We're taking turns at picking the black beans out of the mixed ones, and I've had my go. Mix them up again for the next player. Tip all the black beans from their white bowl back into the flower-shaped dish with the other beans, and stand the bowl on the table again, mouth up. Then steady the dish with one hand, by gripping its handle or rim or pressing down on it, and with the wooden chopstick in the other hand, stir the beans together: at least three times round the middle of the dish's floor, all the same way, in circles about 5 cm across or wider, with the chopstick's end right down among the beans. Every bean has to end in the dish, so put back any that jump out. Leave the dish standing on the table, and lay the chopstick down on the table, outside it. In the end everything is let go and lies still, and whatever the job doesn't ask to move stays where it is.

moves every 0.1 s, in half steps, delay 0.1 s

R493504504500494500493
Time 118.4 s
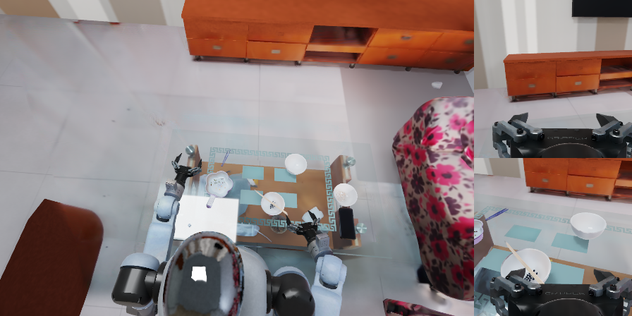C565 R570773310482558580598500522104e554734165 L447770379524524594597500476104e417768219

R486510508500490500493
R472524520498476499477e581488517
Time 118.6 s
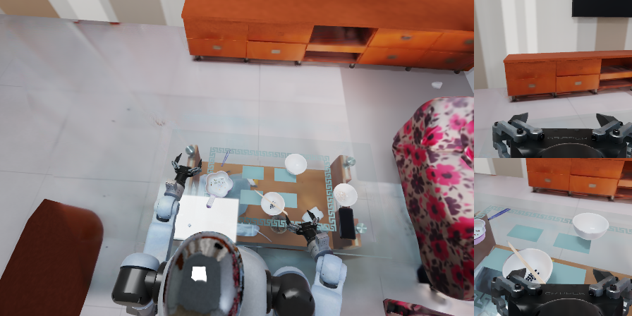C565 R569773311481558579597501523102e555734165 L447770379524524594597500476104e417768219

R458534528498466499480e613488533
R455542533498460499464
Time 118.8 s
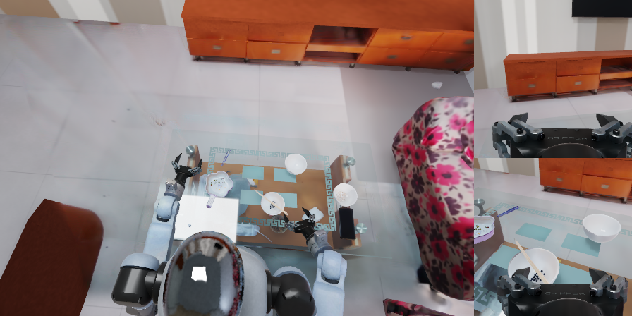C565 R565776313472558576594500534087e565734168 L447770379524524594597500476104e417768219

R448546535498456499474
R451546539497456497465
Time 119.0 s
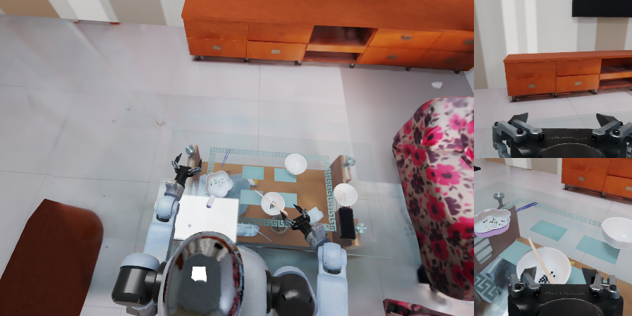C565 R559780317461559571587500549066e577733174 L447770379524524594597500476104e417768219

R448546537496454499477
R454544536498458499479
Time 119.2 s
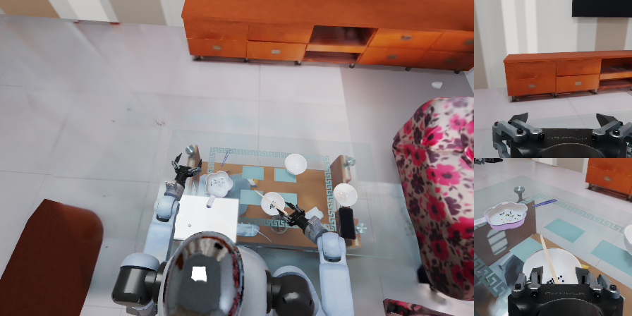C565 R553784320450560562578500563046e587735183 L447770379524524594597500476104e417768219

R462542534497464497489
R472530525498474499494e549498571
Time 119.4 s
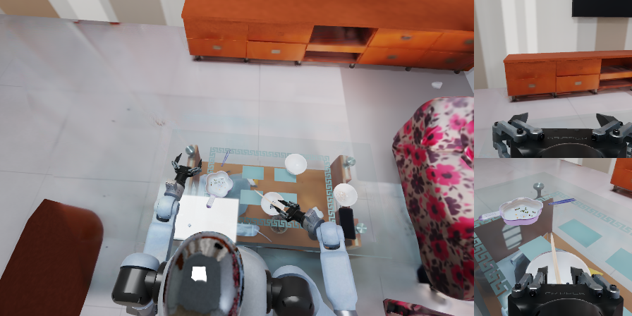C565 R548789324441561553567500574033e595735193 L447770379524524594597500476104e417768219

R486516518499484498500e530498548
R493510506500492500500
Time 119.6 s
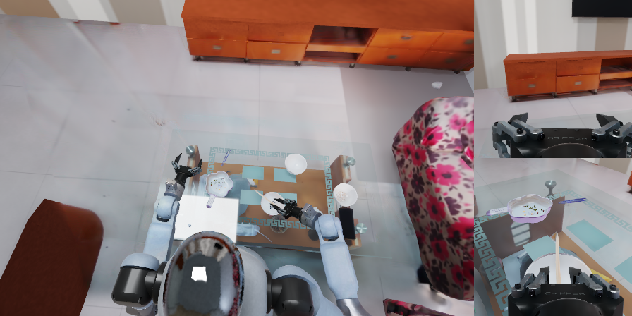C565 R545791326437561548561500579030e600735200 L447770379524524594597500476104e417768219

R499504502
hold
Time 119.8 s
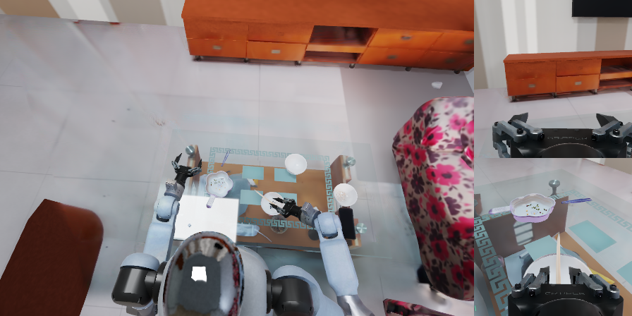C565 R545791327436561547559500581030e601736202 L447770379524524594597500476104e417768219

hold
hold
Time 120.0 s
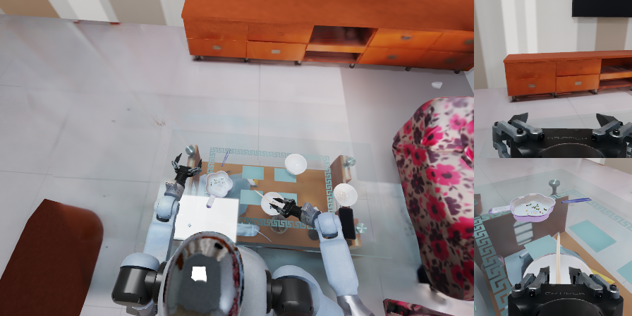C565 R545792327436561547559500581030e601736202 L447770379524524594597500476104e417768219

R500504500
R500508500500502500500
R500518500
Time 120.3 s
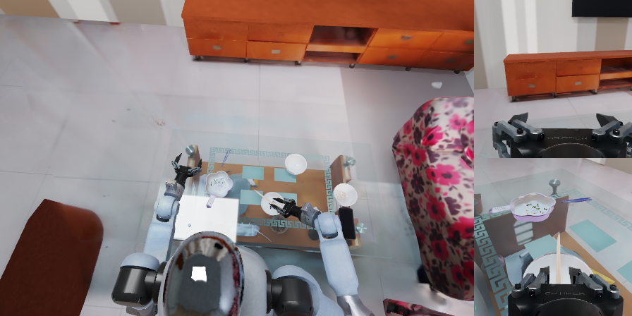C565 R545792327436561547559500581030e600736202 L447770379524524594597500476104e417768219

R499526498500504500500
R499528498498504501494
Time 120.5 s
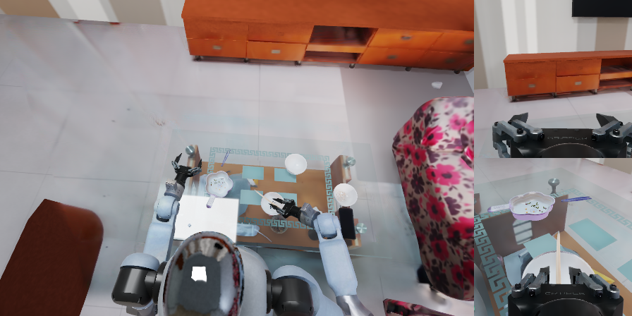C565 R545794327437561548560499580030e600736201 L447770379524524594597500476104e417768219

R499526496498502501494
R500518500500502500494
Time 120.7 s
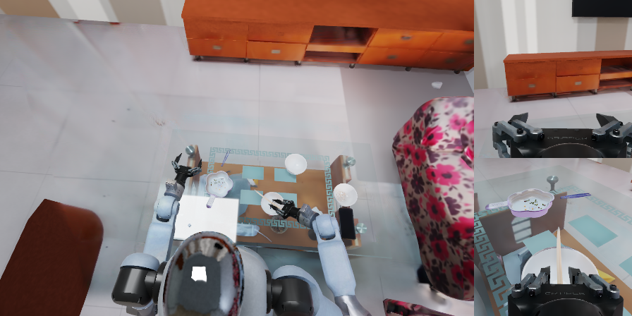C565 R545797326437561548561500579027e599737201 L447770379524524594597500476104e417768219

R500510500
R500504500500500500476
